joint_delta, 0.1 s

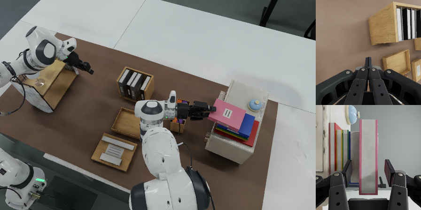R joints 40 9 -9 -122 -81 80 41, 550 -385 280, 34 -94 0, 0 0 100, 54. L joints -16 -2 9 -120 -38 128 23, 591 290 201, 21 -50 -84, -14 -87 48, 1. Camera 5 -341 1189, 46 19 -87, 38 -93 0

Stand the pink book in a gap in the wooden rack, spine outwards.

R500500500500500500500460 L500500500500500500500501
